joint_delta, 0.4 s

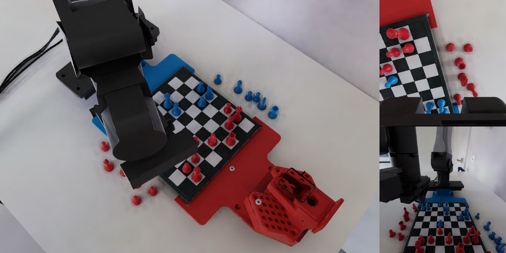R joints -29 77 36 -46 0 -12, 133 -83 59, 5 -3 -100, -28 -96 1, 13. Camera 377 -208 560, -30 34 -89, 75 66 0

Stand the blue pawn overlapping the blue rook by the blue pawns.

R506562498530501499502
